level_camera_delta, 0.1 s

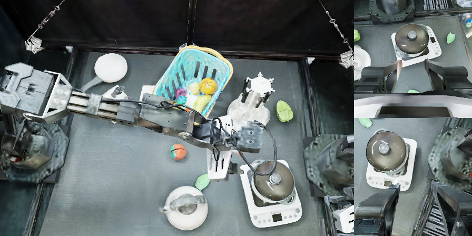R 379 697 148, -18 81 55, 95 0 32, 44. L 163 714 233, 66 74 -11, -16 -1 -99, 39. Camera 917, 1 90 45, 100 -1 0

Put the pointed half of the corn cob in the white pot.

R500500500500500500499 L499471492499501494501
